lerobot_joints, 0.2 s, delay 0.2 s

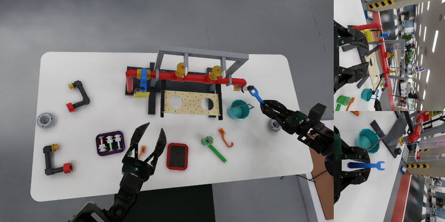R joints -7 -66 29 -88 -55 5 19, 521 -377 82, 73 42 -53, 49 -87 -1, 15. L joints 24 53 -18 -137 34 5 18, 414 117 214, 88 -45 -17, -45 -89 0, 42. Camera 306 191 850, 24 -17 -95, -7 -98 16
{"right_j1.pos": -7.4, "right_j2.pos": -66.0, "right_j3.pos": 29.1, "right_j4.pos": -87.8, "right_j5.pos": -55.4, "right_j6.pos": 5.0, "right_j7.pos": 18.7, "right_grip.pos": 15, "left_j1.pos": 23.8, "left_j2.pos": 52.5, "left_j3.pos": -17.5, "left_j4.pos": -136.6, "left_j5.pos": 34.0, "left_j6.pos": 5.3, "left_j7.pos": 18.2, "left_grip.pos": 44}

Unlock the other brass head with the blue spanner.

{"right_j1.pos": -11.1, "right_j2.pos": -54.8, "right_j3.pos": 33.4, "right_j4.pos": -74.8, "right_j5.pos": -47.0, "right_j6.pos": -1.5, "right_j7.pos": 20.2, "right_grip.pos": 0, "left_j1.pos": 23.8, "left_j2.pos": 52.5, "left_j3.pos": -17.5, "left_j4.pos": -136.6, "left_j5.pos": 34.0, "left_j6.pos": 5.3, "left_j7.pos": 18.2, "left_grip.pos": 45}
